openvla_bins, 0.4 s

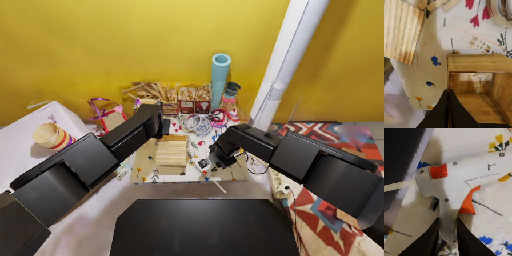R 105 145 719, -12 55 83, -49 -76 43, 23. L -132 35 699, 1 49 87, 100 6 -4, 4. Base. Camera 721, -1 -50 -87

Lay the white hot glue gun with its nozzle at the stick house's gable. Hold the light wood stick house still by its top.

126 128 128 128 128 128 96 128 128 128 128 128 128 0 128 128 128
